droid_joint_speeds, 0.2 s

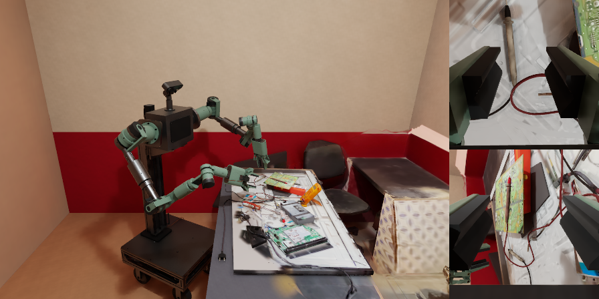R joints 134 -80 -82 -85 60 79 40, 700 -98 160, 44 79 -43, -1 -48 -88, 50. L joints 11 94 -47 -68 -49 128 -141, 622 190 127, 8 25 -97, 97 -26 1, 33. Torso joints 640. Base. Head 0 40. Camera 1278 -1437 874, -47 81 -34, 87 50 0

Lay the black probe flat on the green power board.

[0.00, 0.00, 0.00, 0.00, 0.00, 0.00, 0.00, 0.31, 0.01, 0.01, -0.04, -0.02, 0.00, 0.05, -0.13, 0.55, 0.000, 0.000, 0.000, 0.00, 0.00, 0.00]
